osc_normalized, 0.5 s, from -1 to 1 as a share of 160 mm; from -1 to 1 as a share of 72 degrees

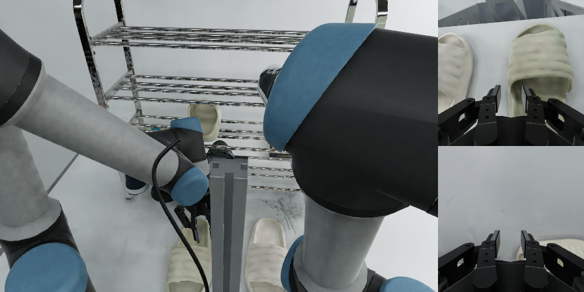R 348 -376 184, -1 1 -100, -100 2 1, 30. L 238 68 80, -46 -21 -87, -8 98 -19, 30. Camera -244 -20 693, 82 9 -57, 10 -99 0

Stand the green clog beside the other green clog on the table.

[0.000, 0.000, 0.000, 0.000, 0.000, 0.000, 0.30, 0.014, 0.002, 0.028, -0.001, -0.015, -0.009, 0.29]
